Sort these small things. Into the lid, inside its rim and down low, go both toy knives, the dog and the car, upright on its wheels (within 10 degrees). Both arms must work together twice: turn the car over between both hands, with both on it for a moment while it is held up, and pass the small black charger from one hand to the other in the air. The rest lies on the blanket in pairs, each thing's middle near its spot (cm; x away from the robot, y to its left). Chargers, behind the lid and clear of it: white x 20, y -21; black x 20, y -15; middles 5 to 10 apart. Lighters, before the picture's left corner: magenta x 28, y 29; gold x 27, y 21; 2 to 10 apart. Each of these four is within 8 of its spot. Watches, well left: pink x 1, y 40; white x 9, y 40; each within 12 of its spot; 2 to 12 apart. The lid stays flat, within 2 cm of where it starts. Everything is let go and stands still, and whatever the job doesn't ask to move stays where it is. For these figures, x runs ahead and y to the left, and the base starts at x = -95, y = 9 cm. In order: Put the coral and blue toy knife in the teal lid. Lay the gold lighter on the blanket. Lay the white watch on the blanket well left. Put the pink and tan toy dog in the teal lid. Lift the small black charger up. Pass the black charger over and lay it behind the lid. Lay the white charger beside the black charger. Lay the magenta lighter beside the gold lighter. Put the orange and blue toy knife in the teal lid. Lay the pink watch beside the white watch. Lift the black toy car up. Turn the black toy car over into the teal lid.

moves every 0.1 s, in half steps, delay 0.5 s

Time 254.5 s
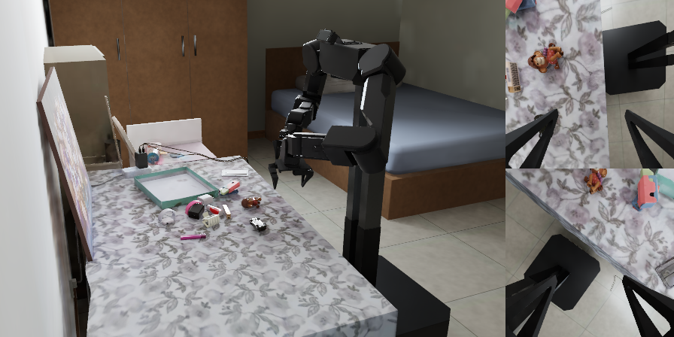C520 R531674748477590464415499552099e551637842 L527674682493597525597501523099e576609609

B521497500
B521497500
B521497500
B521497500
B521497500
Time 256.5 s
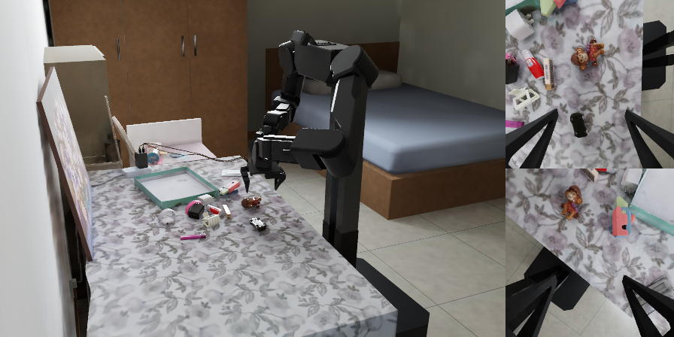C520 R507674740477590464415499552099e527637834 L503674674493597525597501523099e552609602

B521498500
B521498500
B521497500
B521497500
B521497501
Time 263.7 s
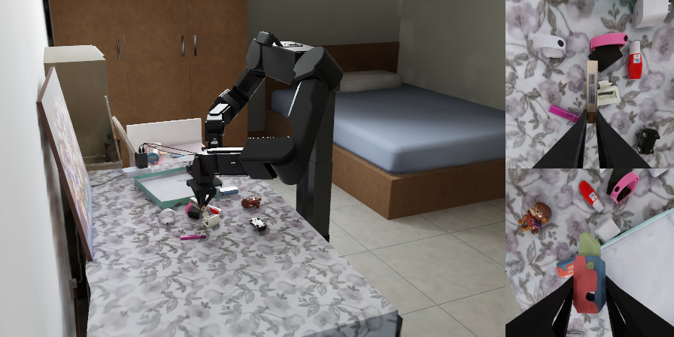C520 R460677726505593463400502491042e466625822 L452680651487597519579499561013e517612596

R435546520499468502490 L411524422502462505490
R442560508496468500490 L418546431503472503490
R463568500497484497490 L450562449500482500490
R472568499 L471562460496488498490
R488552504 L487544473496494498490
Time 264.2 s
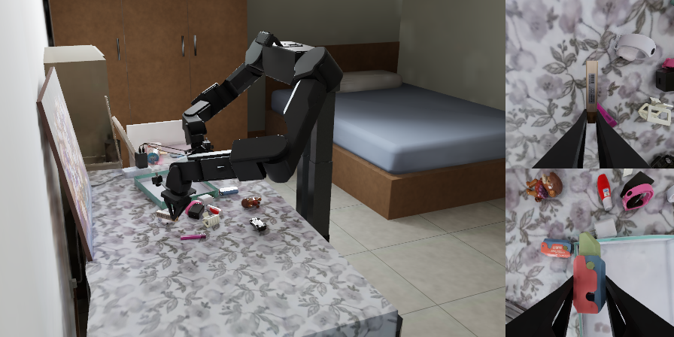C520 R448679730521592466413501451042e453617817 L432681632479597511550501587013e511612599

R500538506e495502491 L492532484
R508524506503502499520e496498498 L491510490499498502520
R510516513504498500520 L495502491498498499520
R495502507502500501518 L499502493498498499517
R492502508 L494498498
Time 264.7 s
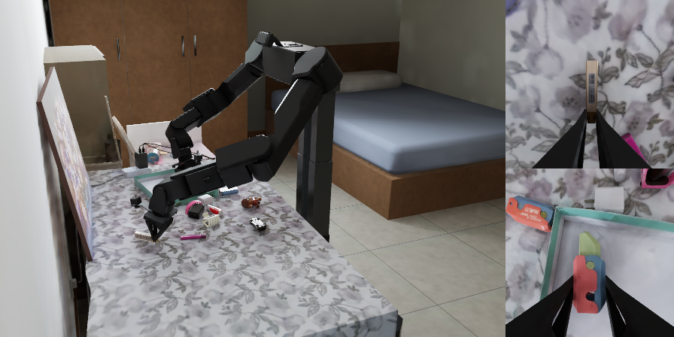C520 R438693732527591468424500435042e449621809 L419695622475596510535499594013e501614607

R491500505 L496498498
R492498503 L496498498
R495498502 L496498498
R495478502 L496476498
R495456502 L496456498
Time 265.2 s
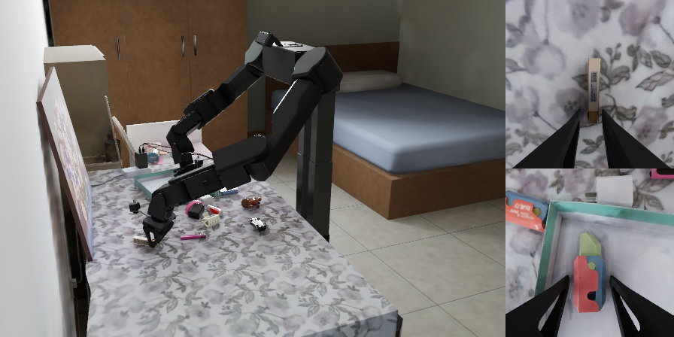C520 R439697731528590468423501436060e449621807 L419698621475596509534500594030e499615608

R502426496499494508519 L492422508501510503517
R513400490497486512519 L492398510498518504517
R530412485497470516511 L483402504492530508509
R542436478498458521500 L479416515492542508500
R557460474499450519500e468478473 L487442516488546502500
R557472472499450517500e463480463 L494458510487544501500
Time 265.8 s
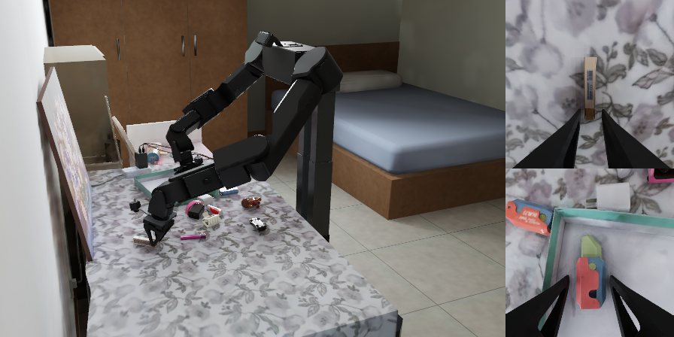C520 R440693731530590469423504436064e448620807 L420696622478597508536500593034e499614608

R553476466499448517500 L489460515488544502500
R559482464498448514500 L488458519490546502500
R560486465499448513500 L485460526493546501500
R555488467499448513500e460482431 L484462528493544501500
R551488465498450510500e456474425 L485468526491544501500
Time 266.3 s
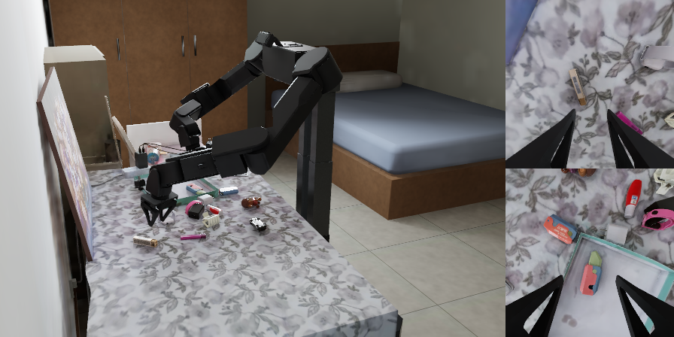C520 R447679727526594478443496418079e443615806 L420682627482598509563505577046e499606604

R550486473500448511500 L489470521491544501500
R558490470501448507500 L486470522491544501500
R563492468500448504500e474490407 L487470525494544500500
R554488464500448506500e475478400 L486472529496542500500
R548486473501446507500 L485474526496542500500
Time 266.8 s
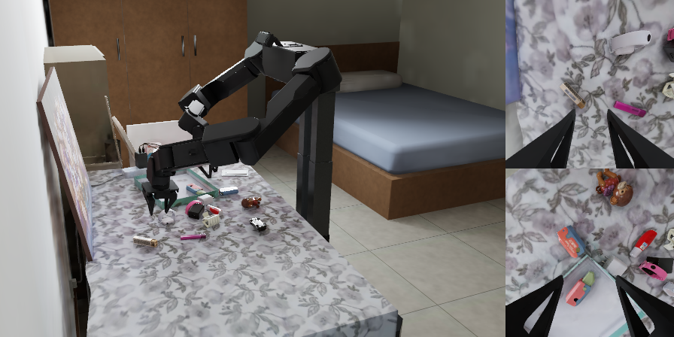C520 R459677720523597490483494402079e435614792 L421676634487599509590508543046e492599606

R556492469501448503500 L489474526494544500500
R564492472502450496500e488466389 L488472530496544500500
R550488473502448501500e486438379 L488472534497546501500
R549486477502446501500 L492472540498548499500
R557492474503446499500 L493472543496550498500e458432539
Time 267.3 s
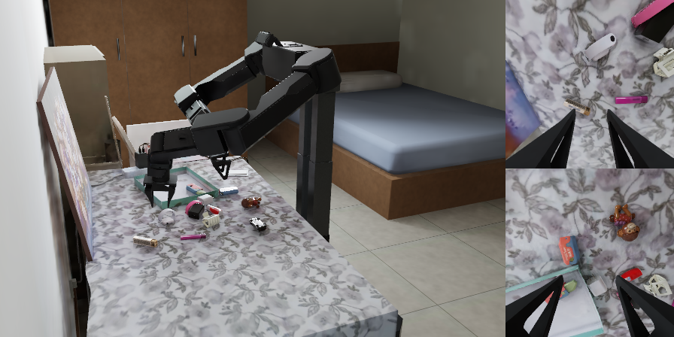C520 R470675713519598503525498403079e429609770 L422674641493599507600507503046e485593611

R563494479505446498500e526422355 L494472541496550498500e461430542
R565506475503456499500e540446367 L494474530494552500500
R559516477504466502500 L500478537499548497500
R545534491502484496500 L502482536499548497500
R528544501 L498480540499550497500
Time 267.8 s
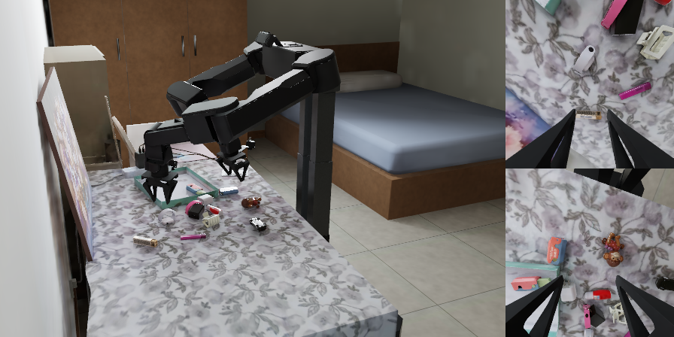C520 R481674706517598513559501419079e427601744 L422673646498600507595504468046e478587617

R512530512 L499488543498542499500
R506516507 L502498551500536500500
R502506501 L503514538500522500500
R501506503 L503522519498508499500
R503506503 L500514504e503524497
